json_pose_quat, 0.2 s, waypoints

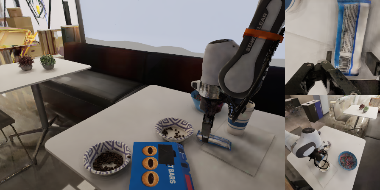R 458 -90 22, -1 0 -100, -16 99 0, 61. Camera 324 506 445, 53 -74 -41, -81 -58 -1
{"arm": {"position": [0.458, -0.090, 0.022], "rotation": [0.006, 0.081, -0.997, 0.000], "gripper": 0.061}}

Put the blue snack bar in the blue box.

{"arm": {"position": [0.462, -0.089, 0.016], "rotation": [0.000, 0.075, -0.997, 0.000], "gripper": 0.060}}
